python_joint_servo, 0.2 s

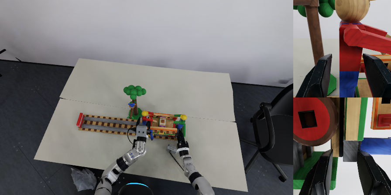R joints -46 -60 65 11 -10 15 -34, 400 -194 68, 98 20 -4, 4 1 100, 28. L joints -55 13 -35 6 -34 19 52, 428 11 168, 100 -2 1, -2 -100 2, 40. Camera 49 -21 1073, 49 3 -87, 9 -100 1
right.servo_j([-0.809, -1.053, 1.140, 0.186, -0.181, 0.262, -0.596])
right.gripper.move(0.028)
left.servo_j([-0.964, 0.219, -0.609, 0.098, -0.597, 0.339, 0.904])
left.gripper.move(0.040)

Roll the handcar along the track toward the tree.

right.servo_j([-0.809, -1.052, 1.133, 0.190, -0.180, 0.252, -0.614])
left.servo_j([-0.895, 0.234, -0.636, -0.052, -0.593, 0.397, 0.977])
